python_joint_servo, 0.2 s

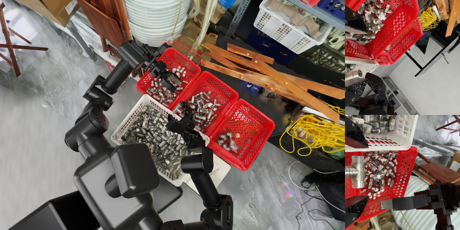R joints -45 -30 63 -129 -5 46 35, 362 157 195, 17 81 -55, 88 12 45, 58. L joints -17 34 12 -102 20 75 -87, 435 228 215, 22 -94 -25, -65 -33 68, 49. Camera 198 -39 1254, 12 16 -98, 80 -60 0
right.servo_j([-0.786, -0.525, 1.100, -2.251, -0.094, 0.801, 0.614])
right.gripper.move(0.058)
left.servo_j([-0.304, 0.595, 0.206, -1.780, 0.356, 1.314, -1.512])
left.gripper.move(0.049)

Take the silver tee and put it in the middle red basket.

right.servo_j([-0.761, -0.520, 1.112, -2.100, 0.010, 0.539, 0.495])
right.gripper.move(0.017)
left.gripper.move(0.050)
